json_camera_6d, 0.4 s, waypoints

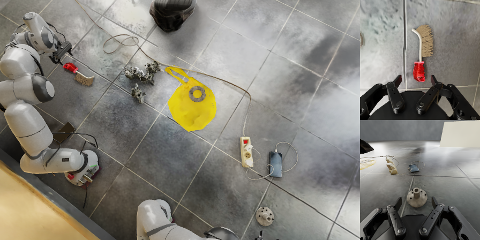R 485 622 1008, 37 -63 69, 90 43 -10, 88. L -767 -407 1267, -4 33 94, -51 80 -30, 88. Camera 1240, -1 -22 -97
{"right": {"position": [0.485, 0.622, 1.008], "rotation": [0.234, -0.652, -0.721, 0.898, 0.429, -0.097], "gripper": 0.088}, "left": {"position": [-0.767, -0.407, 1.267], "rotation": [0.857, 0.495, -0.143, -0.514, 0.802, -0.305], "gripper": 0.088}}

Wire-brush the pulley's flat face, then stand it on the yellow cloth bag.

{"right": {"position": [0.485, 0.621, 1.009], "rotation": [0.234, -0.652, -0.721, 0.898, 0.429, -0.097], "gripper": 0.088}, "left": {"position": [-0.767, -0.399, 1.275], "rotation": [0.772, 0.619, -0.146, -0.636, 0.754, -0.163], "gripper": 0.088}}
